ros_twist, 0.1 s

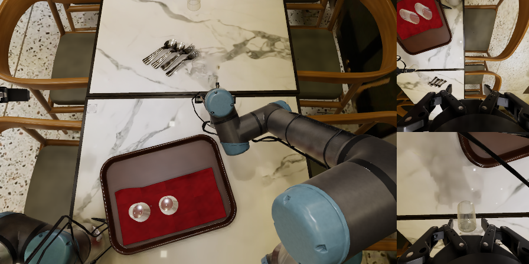R 518 -72 70, 48 -2 -88, 3 100 0, 78. L 369 445 406, 45 1 -89, 1 100 2, 87. Camera 74 -1 974, 32 -1 -95, -2 -100 1

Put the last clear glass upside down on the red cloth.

right_twist: {linear: {x: -0.002, y: 0.002, z: 0.014}, angular: {x: 0.00, y: 0.00, z: 0.00}}
right_gripper: {position: 0.063}
left_twist: {linear: {x: 0.000, y: 0.000, z: 0.000}, angular: {x: 0.00, y: 0.00, z: 0.00}}
left_gripper: {position: 0.088}
